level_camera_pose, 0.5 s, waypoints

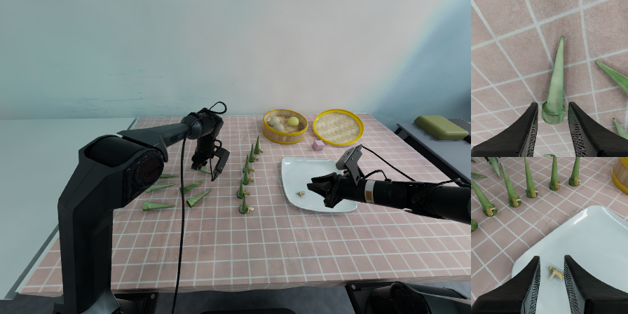R 243 414 280, -56 60 57, 71 1 70, 23. L -137 470 415, -31 94 12, -31 2 -95, 29. Camera 515, 0 72 69, 100 0 0
R561603320444560557571501570023 L466618354469594512469502405029

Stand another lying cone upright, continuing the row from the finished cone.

R561603320444560557572501570023 L466625353474596509465499406031
